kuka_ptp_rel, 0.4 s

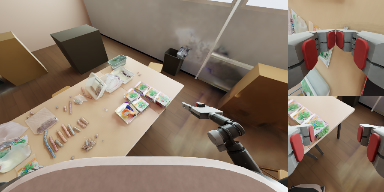R joints -107 91 -116 120 -26 -60 -157, 535 -399 324, 74 1 -67, 0 -100 -1, 105. L joints -71 -69 165 6 74 38 -142, 103 836 25, 30 65 -70, -31 -63 -71, 12. Torso joints 334. Base. Camera 80 -1 1026, 61 0 -79, 0 -100 0

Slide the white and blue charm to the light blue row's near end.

R: PTP_REL {A1 0.30, A2 -0.12, A3 -0.42, A4 1.20, A5 0.11, A6 -1.53, A7 -0.23}
R: GRIP(105.1)
L: PTP_REL {A1 -0.03, A2 0.45, A3 0.00, A4 -0.17, A5 0.26, A6 -0.18, A7 -0.31}
L: GRIP(12.2)
SET_torso({t1 -4.3})
